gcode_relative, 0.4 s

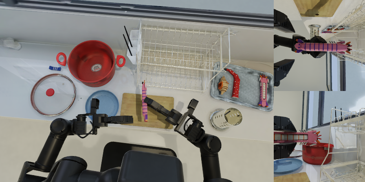R 353 14 193, 42 91 -1, 4 -3 -100, 29. L 256 71 186, 16 -99 2, -3 1 100, 73. Camera 147 35 1019, 29 4 -96, 13 -99 0

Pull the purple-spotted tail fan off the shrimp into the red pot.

T1 G91 G1 X0.1 Y0.7 Z-1.5 A-0.3 B0.3 C0.3 S0.0
T2 G91 G1 X0.1 Y0.1 Z0.3
